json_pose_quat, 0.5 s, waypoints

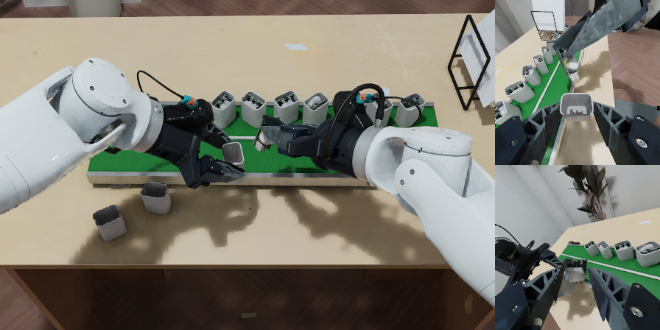R 551 -10 181, 56 72 -40, 50 -68 -53, 34. L 518 59 130, 16 -70 -69, -98 -22 -1, 42. Camera 3 -3 869, 57 4 -82, 4 -100 -2
{"right": {"position": [0.551, -0.010, 0.181], "rotation": [0.379, -0.827, -0.123, -0.397], "gripper": 0.034}, "left": {"position": [0.518, 0.059, 0.130], "rotation": [0.243, 0.717, -0.577, 0.307], "gripper": 0.042}}

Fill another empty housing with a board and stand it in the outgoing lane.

{"right": {"position": [0.541, 0.011, 0.205], "rotation": [0.398, -0.754, -0.297, -0.429], "gripper": 0.000}, "left": {"position": [0.529, 0.065, 0.138], "rotation": [0.265, 0.669, -0.633, 0.286], "gripper": 0.000}}
